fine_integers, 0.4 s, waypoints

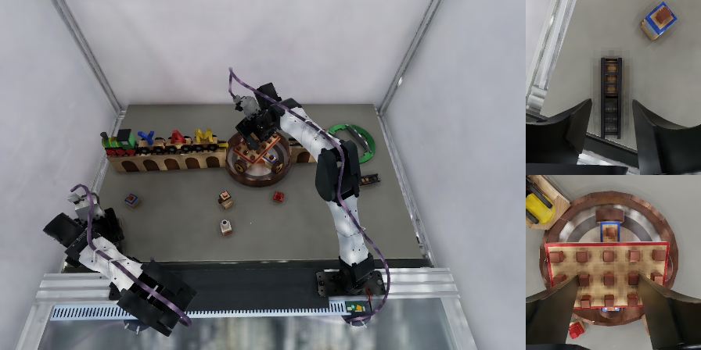R 473 -26 124, 40 45 -80, 77 -64 3, 78. L 153 433 63, 67 23 -71, 33 -94 1, 52. Camera -184 -23 902, 54 -2 -84, -2 -100 2
47337,-2629,12366,-25006,-11914,-8442,7784,15302,43320,6296,-27570,-4813,-11438,5193

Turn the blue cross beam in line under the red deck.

47597,-2990,12181,-25052,-11876,-8399,3702,15301,43326,6299,-27570,-4815,-11437,5180
